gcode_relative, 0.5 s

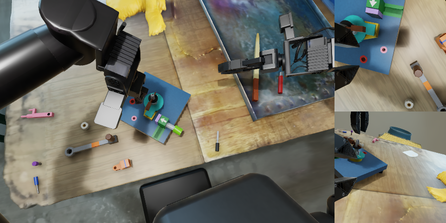R 442 -225 171, 31 82 -48, 18 -55 -82, 35. L 421 95 161, 12 9 -99, 50 85 14, 34. Camera 170 38 709, 31 -8 -95, -25 -97 0

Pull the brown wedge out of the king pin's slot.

T1 G91 G1 X0.0 Y0.0 Z0.0 A0.0 B0.0 C0.0 S35.3
T2 G91 G1 X-17.6 Y-35.5 Z10.2 A-4.3 B7.8 C-6.9 S34.2
